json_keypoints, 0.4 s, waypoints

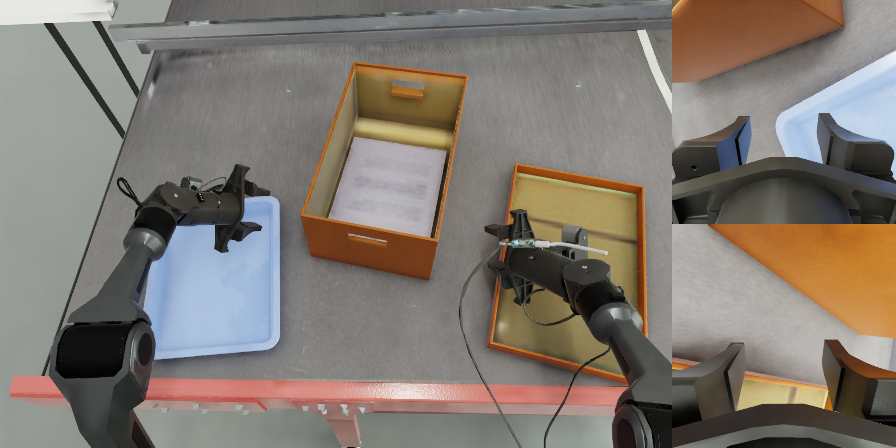R 412 -242 90, 66 33 -68, 69 9 71, 60. L 496 201 105, 47 -45 -76, -71 32 -63, 61. Camera 0 -16 867, 51 7 -85, 2 -100 -7
{"right": {"points": [333.3, -281.8, 171.2, 384.2, -245.9, 61.1, 439.9, -238.5, 118.5]}, "left": {"points": [440.1, 255.5, 196.0, 467.3, 214.1, 79.4, 524.9, 188.1, 130.2]}}

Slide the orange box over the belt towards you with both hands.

{"right": {"points": [395.7, -270.8, 166.0, 446.3, -205.7, 70.1, 502.7, -217.0, 125.4]}, "left": {"points": [505.7, 216.6, 182.1, 528.1, 148.5, 77.8, 585.1, 131.7, 132.1]}}
